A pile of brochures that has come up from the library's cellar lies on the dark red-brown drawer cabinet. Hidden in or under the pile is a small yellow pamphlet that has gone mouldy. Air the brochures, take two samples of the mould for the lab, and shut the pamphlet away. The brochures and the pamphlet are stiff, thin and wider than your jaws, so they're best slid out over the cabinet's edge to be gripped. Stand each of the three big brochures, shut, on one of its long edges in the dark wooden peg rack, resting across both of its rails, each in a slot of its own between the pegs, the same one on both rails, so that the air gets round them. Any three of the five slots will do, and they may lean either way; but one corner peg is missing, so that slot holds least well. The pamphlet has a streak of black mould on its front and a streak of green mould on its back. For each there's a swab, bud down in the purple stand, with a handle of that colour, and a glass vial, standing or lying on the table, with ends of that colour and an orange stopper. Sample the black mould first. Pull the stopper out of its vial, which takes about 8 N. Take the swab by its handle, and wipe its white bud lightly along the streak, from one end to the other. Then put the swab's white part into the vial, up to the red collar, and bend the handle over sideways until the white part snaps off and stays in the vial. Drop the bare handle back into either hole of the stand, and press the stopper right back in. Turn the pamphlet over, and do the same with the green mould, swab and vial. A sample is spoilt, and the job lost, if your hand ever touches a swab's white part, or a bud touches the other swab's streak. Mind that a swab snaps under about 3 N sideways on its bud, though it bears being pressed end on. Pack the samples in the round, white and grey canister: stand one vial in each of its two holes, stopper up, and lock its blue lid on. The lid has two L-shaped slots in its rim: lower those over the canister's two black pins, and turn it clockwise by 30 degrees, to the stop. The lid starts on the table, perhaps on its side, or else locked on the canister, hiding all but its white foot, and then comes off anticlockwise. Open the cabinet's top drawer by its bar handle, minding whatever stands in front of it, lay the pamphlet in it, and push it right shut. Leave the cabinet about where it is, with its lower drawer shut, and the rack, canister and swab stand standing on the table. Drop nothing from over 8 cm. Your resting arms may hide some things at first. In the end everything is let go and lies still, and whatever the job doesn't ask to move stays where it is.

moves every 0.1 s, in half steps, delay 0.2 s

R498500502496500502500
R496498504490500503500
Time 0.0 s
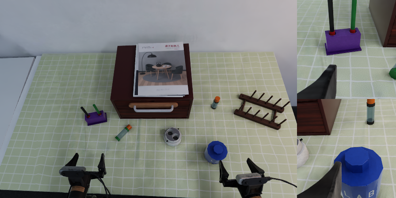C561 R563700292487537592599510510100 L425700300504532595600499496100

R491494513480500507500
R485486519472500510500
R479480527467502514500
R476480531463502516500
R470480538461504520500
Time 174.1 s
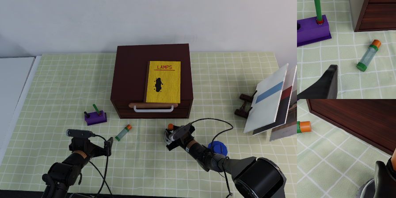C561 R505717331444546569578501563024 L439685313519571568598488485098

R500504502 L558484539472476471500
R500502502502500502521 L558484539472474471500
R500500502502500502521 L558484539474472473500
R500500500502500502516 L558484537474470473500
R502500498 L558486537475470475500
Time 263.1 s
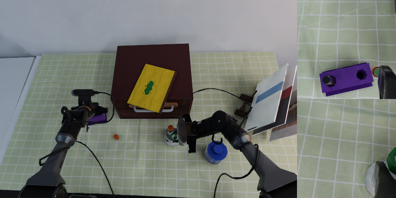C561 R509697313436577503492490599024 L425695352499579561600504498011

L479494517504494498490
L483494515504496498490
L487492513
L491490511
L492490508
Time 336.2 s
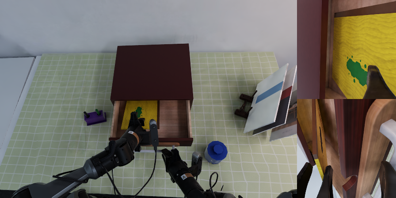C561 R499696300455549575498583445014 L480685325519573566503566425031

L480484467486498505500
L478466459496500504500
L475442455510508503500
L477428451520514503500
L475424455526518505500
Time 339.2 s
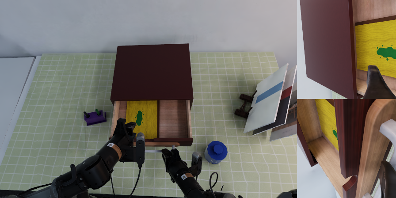C561 R499696300455549575498583445014 L475661311529563572491577437031

L500508500
L500508500
L500508500
R500502508 L500508500
R501502516 L500508500
R500500536 L500508500
R501500556 L500508500
R500500572 L500506500
R501500582
R501500586
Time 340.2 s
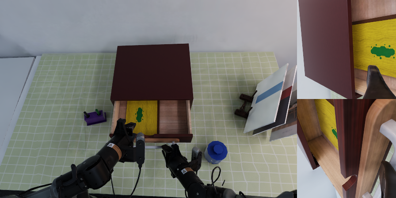C561 R499696306454549574499583444014 L475661311529563572492577436031

R501498588
R501498588
R501500590
R501498590
R501498590504502498490
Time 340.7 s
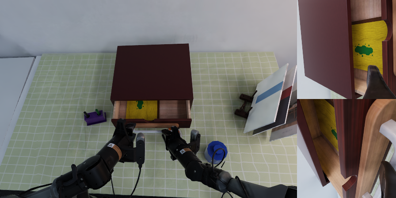C561 R499696322454550574499582443014 L475662311529563572491577436031

R501498588
R501498586
R500496574
R501494562504502500490
R503492550506502500490
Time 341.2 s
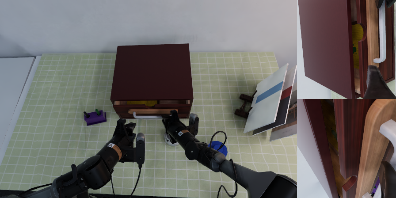C561 R500696337455550574498582443014 L475662311529563572491577436031

R502488544508502502490
R504486544508504502490
R507482546510506501490
R507480546510506501490
R509478552510508503490
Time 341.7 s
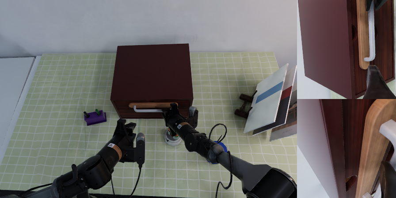C561 R500696343455550574498582443014 L475662311528563572491577436031

R509476552512508503490
R509476552512508501490
R511476547512508501490
R511476547514508501490
R513476545514508501490
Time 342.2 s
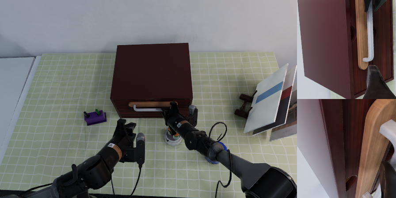C561 R500696345454550573498582443014 L475662311528563572491577436031

R512476543514508501490
R510480539512508501490
R508484536510506499490
R508488530510506499490
R505492526508504500490
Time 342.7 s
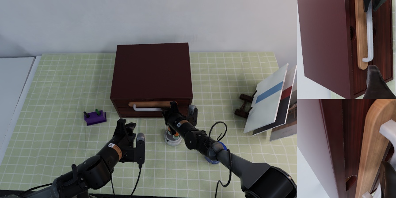C561 R499696345454550573498582442014 L475662311528563572491577436031

R503494522506504498490
R503498520506504498490
R503500516506502498490
R501502514504500498490
R501502514
R501502514
R501502514
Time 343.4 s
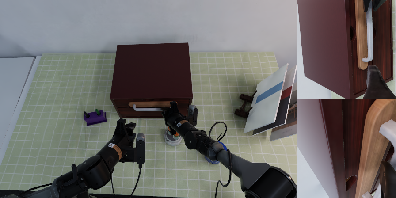C561 R499696345454550573498582442014 L475662311528563572491577436031

R501502514
R501502514
R501502514
R501502514
R501502514
R501502514504502498521
R501502512504502498521
R501500512504502498515
R499482512508500500500
R498478508510500497500
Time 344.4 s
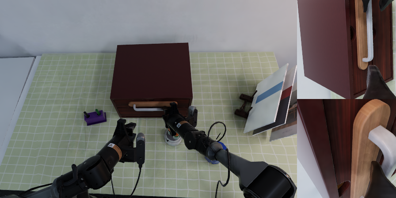C561 R500699345455553572498580440033 L475662311528563572491577436031

R500478504510500499500
R508470494508500500500
R517460481508500500500
R526452468510496495500
R530448462512492491500
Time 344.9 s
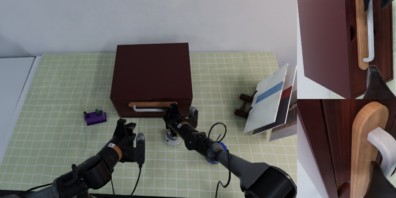C561 R501698343455553572498580440034 L475662311528563572491577436031

R530456468515484483526
R531458478519478475526
R531464486522474469512
R534468492524472467500
R534472494526470464500
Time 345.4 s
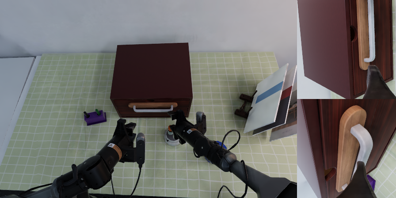C561 R507696334454557568511580441059 L475662311528563572491577436031

R534474494526468464500
R534474492528466462500
R534472494528464464500
R534474494530464464500
R536474494530462464500
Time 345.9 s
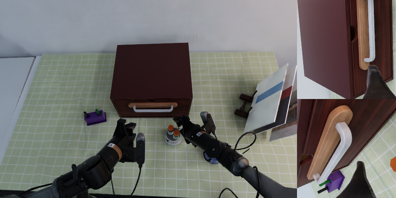C561 R515698328453563562541578452059 L475662311528563572491577436031

R536476494530464466500
R536476494528464466500
R536476494528464466500
R538478494528464466500
R540480492530462466500
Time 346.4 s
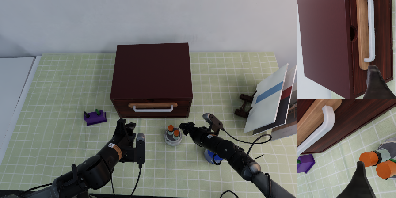C561 R522699323451567556566570474059 L475662311528563572491577436031

R540480492530462466500
R540480492530460464500
R540480494530462466500
R542484494530460464500
R544484492530460464500
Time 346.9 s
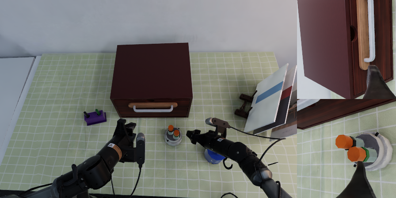C561 R530700318451571550582557500059 L475662311528563572491577436031

R544486492528460464500
R545486489528460464500
R547488489528458466500
R549488489528458466500
R549490487526458466500
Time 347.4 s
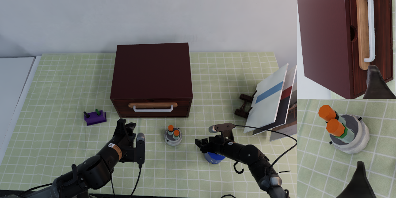C561 R538702312452575546588539528059 L475662311528563572491577436031

R551490487526458466500
R553492485526458466500
R551492487524460469500
R540490494521468475500
R536490498519472477500
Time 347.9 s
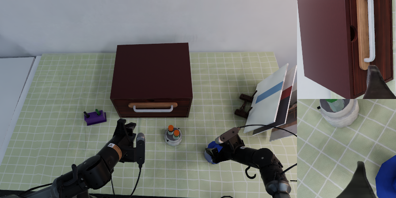C561 R547704306454579540582520554059 L475662311528563572491577436031

R534490500517476481500
R532490502515480481500
R528490502515482483500
R526490505515484485500
R523488509513488487500
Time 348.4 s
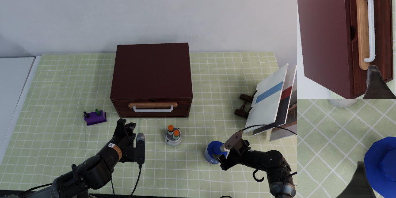C561 R552705302454581537573511568059 L475662311528563572491577436031

R523488509513488487500
R524490507513488485500
R524490507511488485500
R519490509511492487500
R515488513511494489500
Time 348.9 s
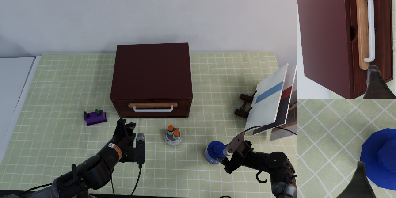C561 R555705300454581535568507573059 L475662311528563572491577436031

R515488515510496491500
R515486515510496491500
R513486515510496491500
R513486517510498491500
R513486517511498489500
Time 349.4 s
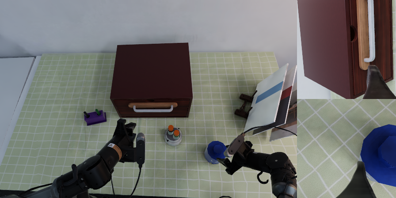C561 R555706300454582535567507574059 L475662311528563572491577436031

R513486517511498489500
R515486519511498489500
R515488519510498491500
R515486519512498491500
R515486519512498491500
R513488517509498489500
R513488517510498491500
R515486519510498491500
R515486519512498491500
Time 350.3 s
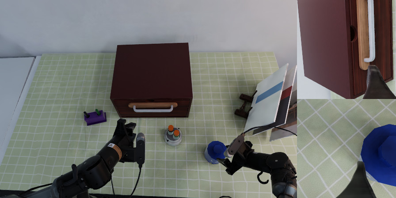C561 R555706300454582535567506574059 L475662311528563572491577436031

R513486517510498491500
R513486517510498491500
R513486519510498491500
R513486517510498491500
R513486517510498491500
R513486519510498491500
R513486517510498491500
R513486517510498491500
R513486519510498491500
R511490519510498491516
R509494522510498491516
R504504528510500491507
R500514534510500491500
R496520538512502493500
R496522542512504493500
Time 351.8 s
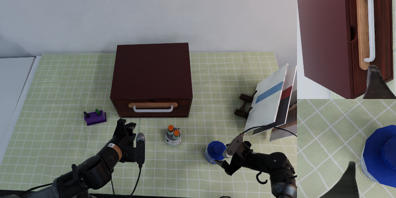C561 R554707300454582534565506575075 L475662311528563572491577436031

R496522542512502493500
R496518542512502493500
R500510536512500493500
R504502532512500491500
R508496528512500491500 L502506500498500496540
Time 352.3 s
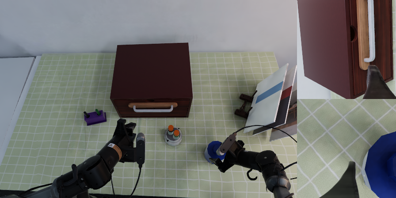C561 R551714303454582534567507574075 L475662311528563572491577436031

R509492526510500491500 L506514500493500490540
R511492523510500493460 L514532501489502479540
R511492523510500493460 L522546503484502467534
R511492521510498493460 L528554502480500459521
R511490519510498493460 L530552500479498453507
